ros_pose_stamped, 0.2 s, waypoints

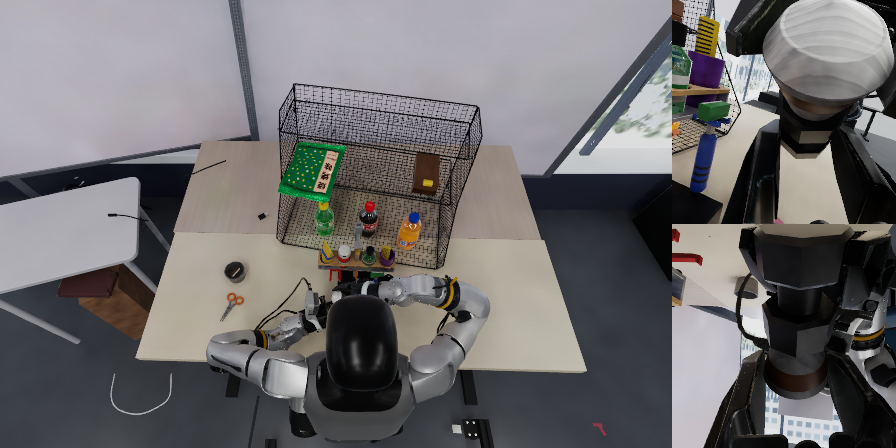R 196 45 186, 16 81 -56, -99 13 -10, 34. L 193 0 149, 27 -92 29, -94 -19 27, 27. Camera -150 38 1027, 55 1 -83, 0 -100 -1
right_pose: {position: {x: 0.1959, y: 0.0452, z: 0.1862}, orientation: {x: -0.600, y: 0.648, z: 0.275, w: 0.381}}
right_gripper: {position: 0.0343}
left_pose: {position: {x: 0.1926, y: 0.0005, z: 0.1486}, orientation: {x: 0.522, y: -0.285, z: 0.570, w: 0.567}}
left_gripper: {position: 0.0268}

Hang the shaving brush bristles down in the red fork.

right_gripper: {position: 0.0000}
left_pose: {position: {x: 0.1924, y: 0.0004, z: 0.1485}, orientation: {x: 0.522, y: -0.285, z: 0.569, w: 0.568}}
left_gripper: {position: 0.0000}
